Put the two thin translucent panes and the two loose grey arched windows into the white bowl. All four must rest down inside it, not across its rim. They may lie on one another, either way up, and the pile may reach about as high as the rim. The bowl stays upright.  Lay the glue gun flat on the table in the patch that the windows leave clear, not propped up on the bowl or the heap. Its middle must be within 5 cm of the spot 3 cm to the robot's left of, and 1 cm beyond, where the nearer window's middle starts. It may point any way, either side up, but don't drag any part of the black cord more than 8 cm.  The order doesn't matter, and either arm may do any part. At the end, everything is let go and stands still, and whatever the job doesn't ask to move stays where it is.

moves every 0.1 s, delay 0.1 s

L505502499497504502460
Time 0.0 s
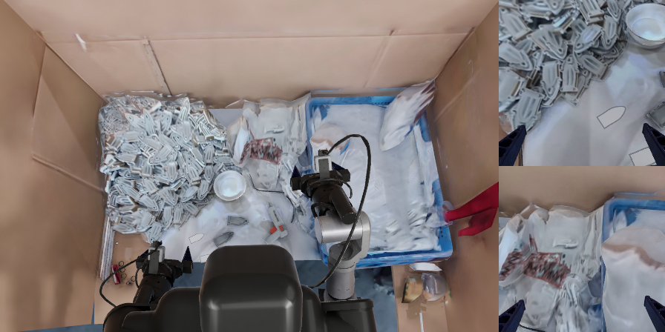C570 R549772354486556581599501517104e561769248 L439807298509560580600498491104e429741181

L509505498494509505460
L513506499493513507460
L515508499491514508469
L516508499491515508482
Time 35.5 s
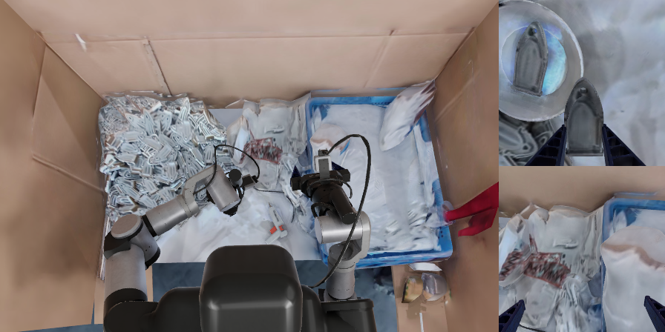C570 R549772354486556581599501517104e561769248 L482824340505599513550509414032e431742292

L502503528503499499490
L500504524
L501502516501499500490
L501504511502500499490
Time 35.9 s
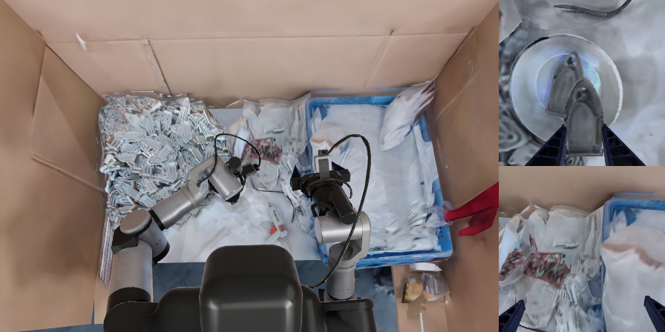C570 R549772354486556581599501517104e561769248 L483825349506599516550511414032e436741294

L501507509
L500507508
L500505507501499500490
L500503505
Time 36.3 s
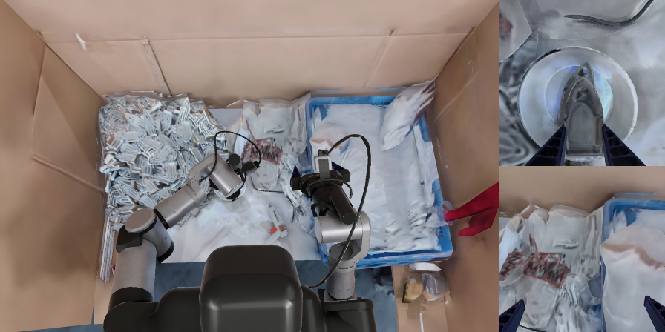C570 R549772354486556581599501517104e561769248 L483827352507598518550512414032e439741294

L500504503
L501504503
L500504503501500500490
L500504503
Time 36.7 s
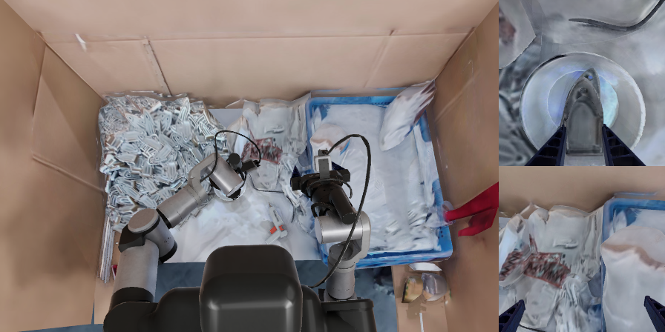C570 R549772354486556581599501517104e561769248 L484829354507598519550513415032e441741294

L500504502
L500502501
hold
hold
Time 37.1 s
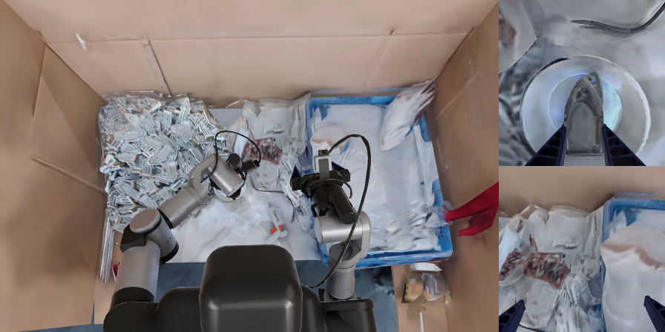C570 R549772354486556581599501517104e561769248 L484830354507598519550513415032e442741294

hold
R493508492497499499460 L500499500501500500514
R485516484494497498460 L500499500501500500511
R479520479493496498461e514499493 L498489498501497499509
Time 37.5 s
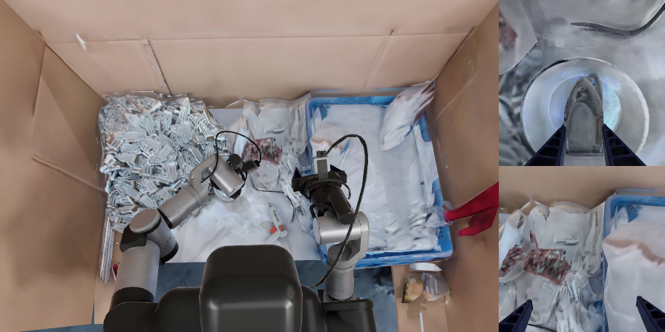C570 R546775351485560579598500519071e562769247 L484830354507598520550514415042e441741294

R480521478493496497480e520498494 L497478497501494499500
R484519481494496496492 L498477498501496500500
R484519482493496497500 L493477493502494499500
R484521481493496497500e514497501 L485473488503491499500
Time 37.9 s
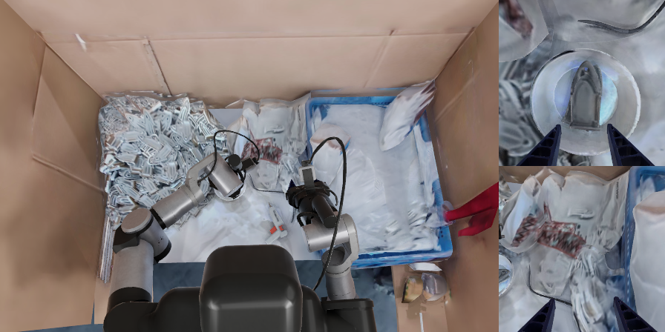C570 R538782343483568572597499524052e566768245 L482821353506597522558515420042e434740294

R483522481493496498500e520496502 L483474485502491499500
R486524481493495497500 L481482483502492499500
R486525482492495497500 L474489481502492499500
R488527482492496497500e509497504 L471494477502492499500
